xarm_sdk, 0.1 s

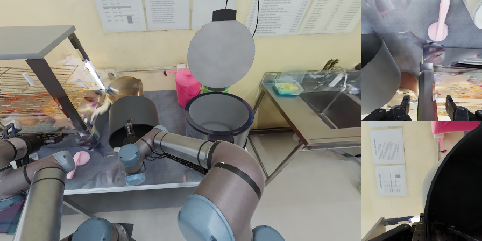R 480 286 298, 95 31 8, 7 4 -100, 6. L 337 578 350, 77 8 -63, -11 99 0, 61. Camera -85 -9 916, 69 3 -72, 4 -100 0
right.set_servo_cartesian([480.1, 285.7, 298.4, -85.2, 0.9, -71.6])
right.set_gripper_position(63)
left.set_servo_cartesian([336.6, 578.0, 350.3, -179.7, 51.1, -173.6])
left.set_gripper_position(587)

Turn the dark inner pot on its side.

right.set_servo_cartesian([500.1, 286.9, 290.2, -90.2, 1.2, -71.7])
right.set_gripper_position(0)
left.set_servo_cartesian([336.5, 578.0, 350.4, -179.7, 51.1, -173.7])
left.set_gripper_position(585)
